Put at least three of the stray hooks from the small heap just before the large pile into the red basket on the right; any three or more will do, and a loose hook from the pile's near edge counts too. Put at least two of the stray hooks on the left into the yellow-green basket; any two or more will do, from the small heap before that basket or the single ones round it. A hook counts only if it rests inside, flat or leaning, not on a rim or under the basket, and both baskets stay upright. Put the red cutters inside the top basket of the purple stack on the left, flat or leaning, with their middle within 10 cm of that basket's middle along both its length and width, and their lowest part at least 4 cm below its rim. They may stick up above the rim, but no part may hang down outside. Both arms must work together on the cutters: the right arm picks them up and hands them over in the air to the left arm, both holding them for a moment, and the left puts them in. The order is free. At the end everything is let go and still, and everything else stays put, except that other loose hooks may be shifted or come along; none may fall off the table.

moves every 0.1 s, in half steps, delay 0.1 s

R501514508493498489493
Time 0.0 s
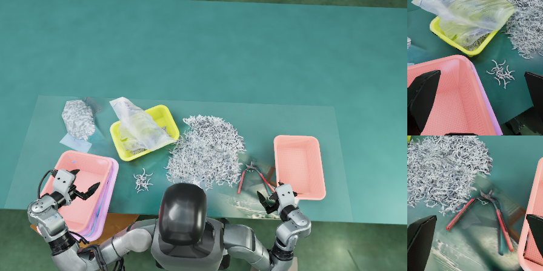C569 R562735290467557575593505537082e560732227 L409717297542559568586497449082e415705231

R502530518488496481493
R507556533477492464483
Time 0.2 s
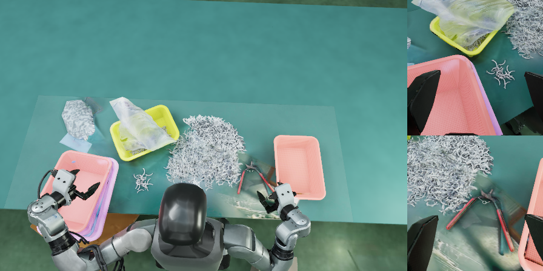C569 R562737291468561573593503538075e561731228 L409717297542559568586497449082e415705231

R508572543470488451487
R510578545466486445482e545456544
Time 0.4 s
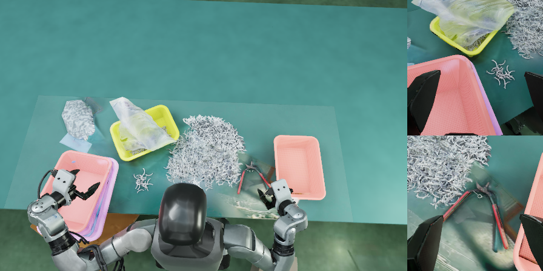C569 R562743295475571566591494541063e564729230 L409717297542559568586497449082e415705231

R512580543466490449488e543456558
R511576537468492455484
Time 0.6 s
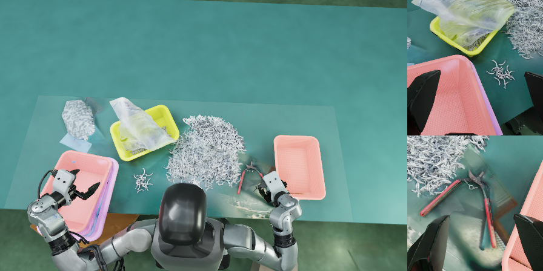C569 R563749299485580558587482546052e568725235 L409717297542559568586497449082e415705231

R507572533469492459490
R510562523473494464488
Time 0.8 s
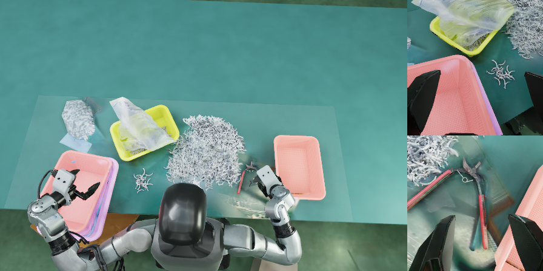C569 R563753302491585552584478550045e570723240 L409717297542559568586497449082e415705231

R514554519477498466493
R513538511482500476494
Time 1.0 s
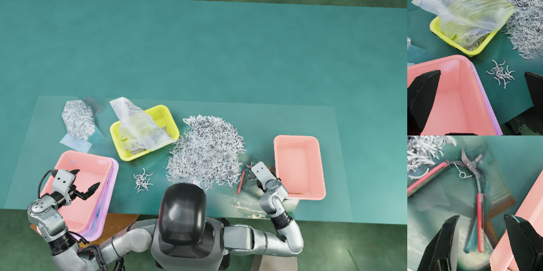C569 R563759305500590544580473554036e571721247 L409717297542559568586497449082e415705231

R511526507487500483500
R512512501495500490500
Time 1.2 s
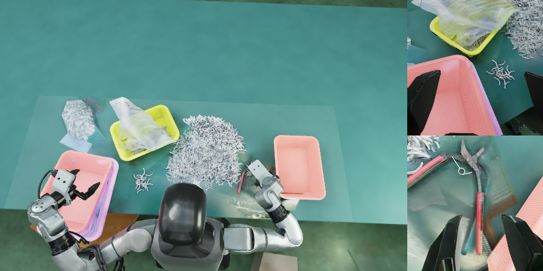C569 R564763305504592539578472556034e571721250 L409717297542559568586497449082e415705231

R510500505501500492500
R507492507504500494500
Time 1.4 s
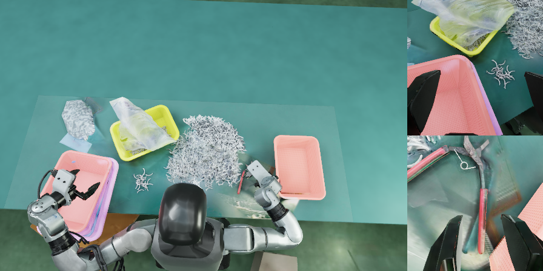C569 R564764305505592538578472557034e571721251 L409717297542559568586497449082e415705231

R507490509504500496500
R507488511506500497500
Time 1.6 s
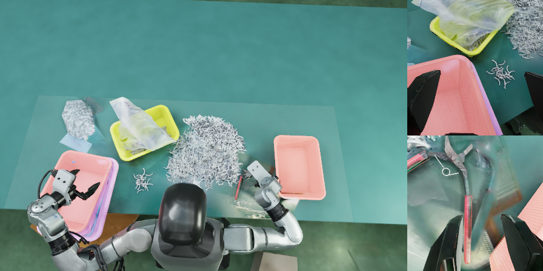C569 R564764304506593537577472557034e571721251 L409717297542559568586497449082e415705231

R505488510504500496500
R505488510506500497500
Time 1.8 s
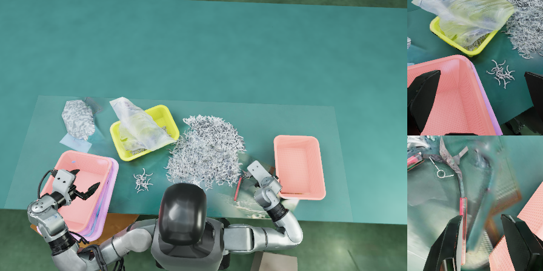C569 R564764305506593538577472557034e571721251 L409717297542559568586497449082e415705231

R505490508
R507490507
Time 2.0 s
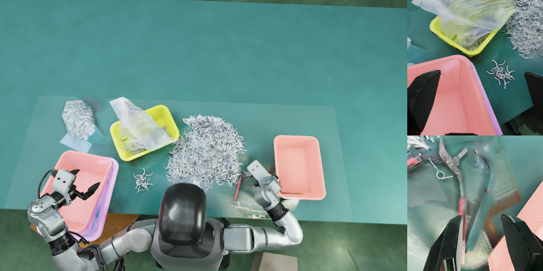C569 R564764305506593537577472557034e571721251 L409717297542559568586497449082e415705231

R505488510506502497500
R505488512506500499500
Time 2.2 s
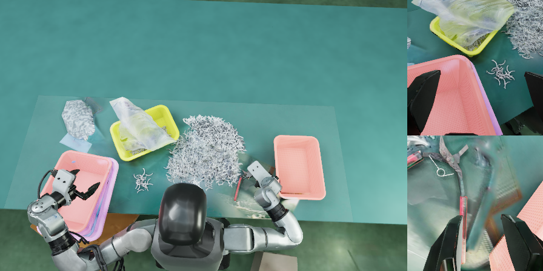C569 R564764304506593537577472557034e571721251 L409717297542559568586497449082e415705231

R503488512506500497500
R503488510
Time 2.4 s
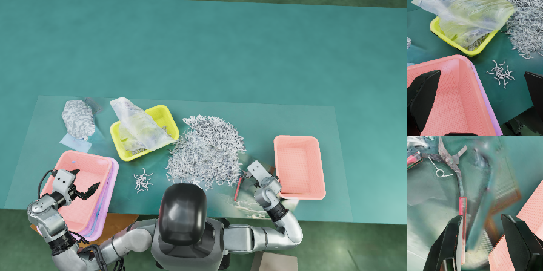C569 R564764305506592538578472556034e571721251 L409717297542559568586497449082e415705231

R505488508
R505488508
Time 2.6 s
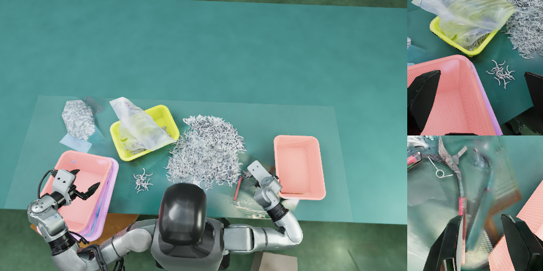C569 R564764305506593537578472556034e571721251 L409717297542559568586497449082e415705231

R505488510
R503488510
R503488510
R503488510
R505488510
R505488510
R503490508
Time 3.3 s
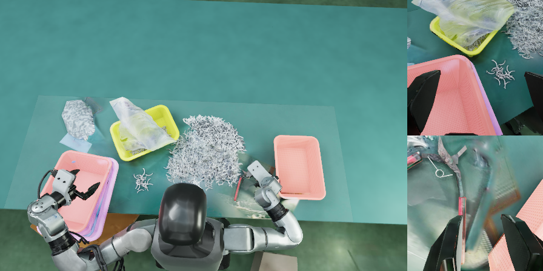C569 R565764305507592538578471556034e571721251 L409717297542559568586497449082e415705231

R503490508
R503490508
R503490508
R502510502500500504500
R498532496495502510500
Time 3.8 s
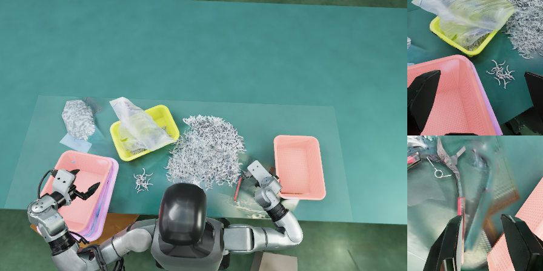C569 R565764305507592538577471556034e571721251 L409717297542559568586497449082e415705231

R497558492491502511493
R495572490491502511493
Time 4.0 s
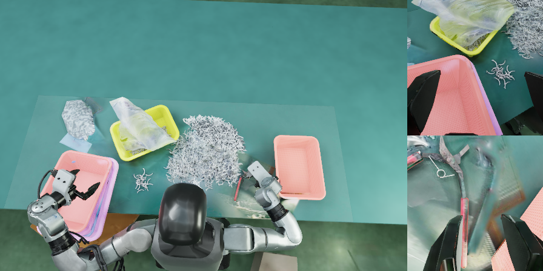C569 R564768304503593536579476556031e570723250 L409717297542559568586497449082e415705231

R498564496493502507500 Le502486494
R500548502 Le505482492
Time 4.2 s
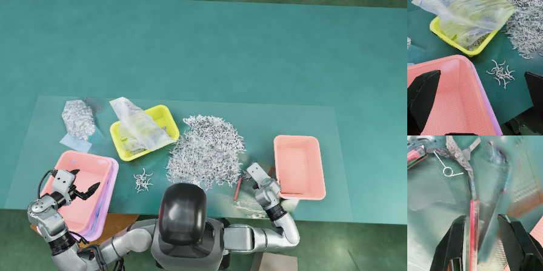C569 R564773303501594534580479556027e570725249 L409718297542560568586497450082e415705231

R502530504 L502498500
R500520504 L504494502
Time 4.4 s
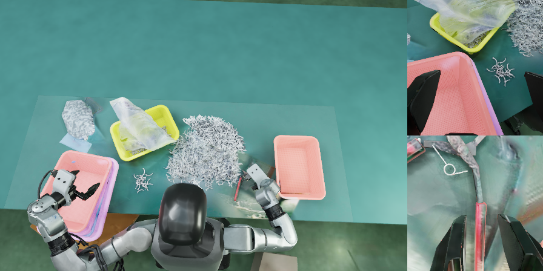C569 R564777303500595532581481556027e569727249 L409718297542561568586496450082e415703231

R502508504502498498472 L502496502
R500506500500500500472 L502496502
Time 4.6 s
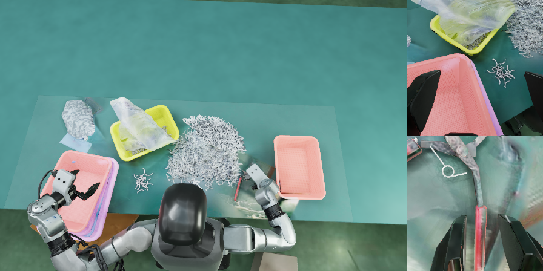C569 R564778304500594534580480557014e568728249 L409718297542560568586497450082e415703230

R500504498500500500486 L502496502
R500504498500500500490 L502496502
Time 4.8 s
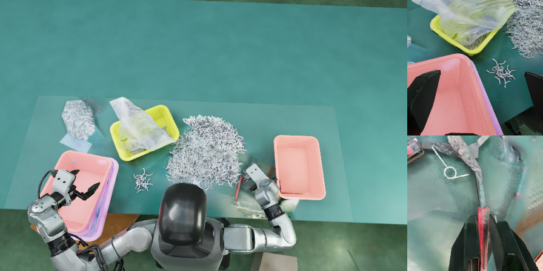C569 R564778304500594533580480557010e568728249 L409718297542560568586497450082e415703230

R500504498500500500490 L502496502
R500504498500500500490 L504498500
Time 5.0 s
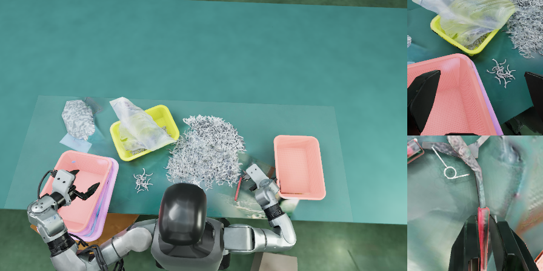C569 R564778304500594534580480557010e568728249 L408718297542560568587497450082e415703230

R493492493493500507490 L519510516506500499500
R487480487489500515490 L532524529508500497500
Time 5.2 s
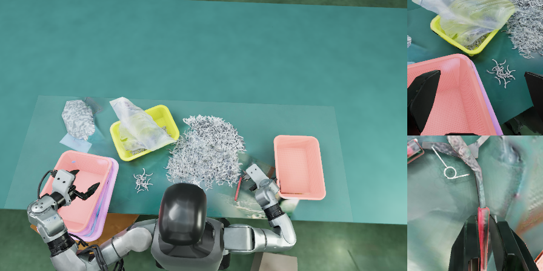C569 R564778304500594534580480557010e568727249 L409718297542559569587497450082e415704230

R465452485486496529490 L560550551515498493492
R448428494489490537490 L577568565517498491492
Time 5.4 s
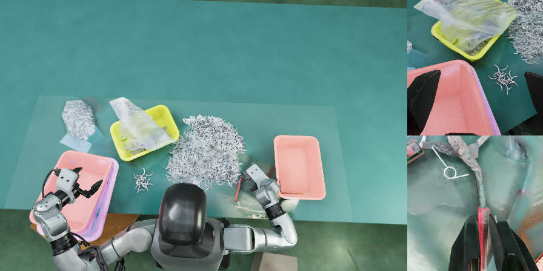C569 R563777302495596529581486558010e569726250 L411720300541556572587499451080e415707230

R434422527499486534490 L594580576521498490490
R429428552508484527490 L600586579519498492494
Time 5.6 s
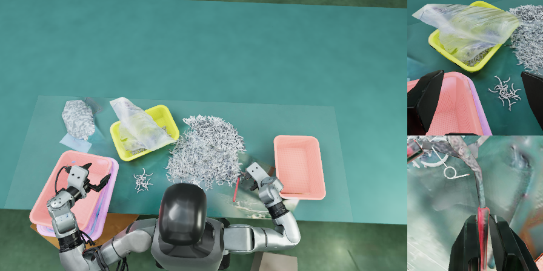C569 R558771302485595526580496560010e570723252 L417725307541549577588500453073e415712231

R433448579512490519490 L600584577519498492492
R441472583509496513490 L600582573519498492494
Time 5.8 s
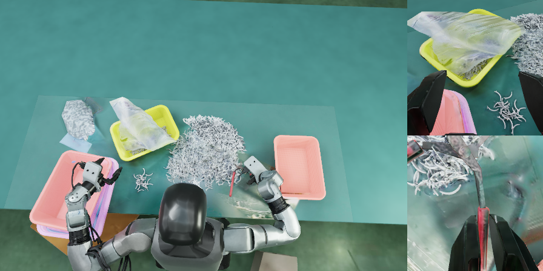C569 R552764309477593530577498564010e570722257 L425732314541543581589501454069e416719233

R448486592507500511490 L605574565518496496492
R456488595507502507490 L611568561518496501494e514558547
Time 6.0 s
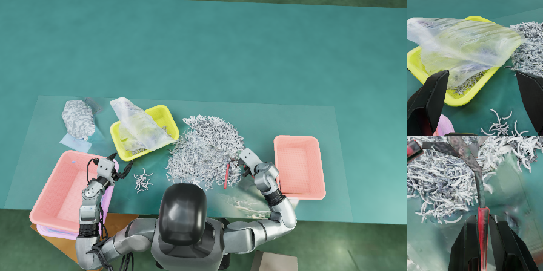C569 R546761317472590533576500566010e568722264 L432738321540536584590501456064e416725236

R456488597510504503490 L626552549515494509493e515554555
R452486598512504503490 L635542539513492513495
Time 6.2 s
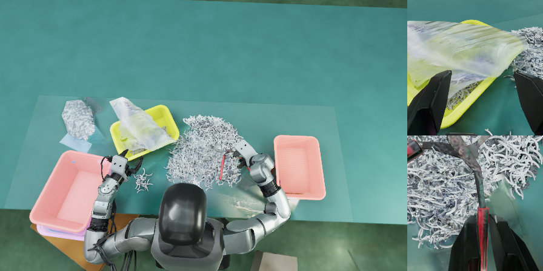C569 R542760325470589535576500565010e564723271 L441743327538532587591503459059e418730241

R444484594514506503490 L642526528511492515494
R438480591514508501490 L641522520506492519500
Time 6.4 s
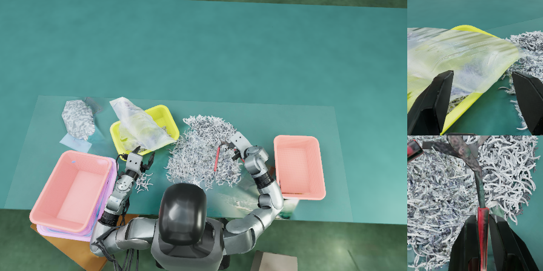C569 R537759334469587539577499564010e559723278 L452746331533529590593508463055e420736247

R431478587516510499490 L643520514504490520494
R427474586516512499490 L645520512506490523500
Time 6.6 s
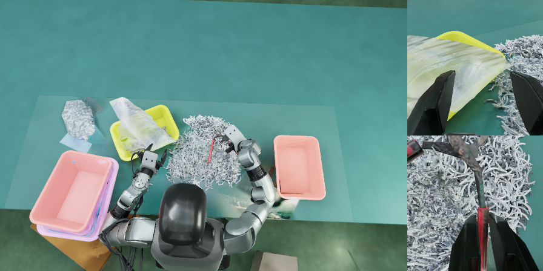C569 R530757341469585543578497562010e553723283 L464747334528528592594512467052e425741255

R433476577516512499490 L638518509506490525494
R442474569516510499490 L624518510506490527500
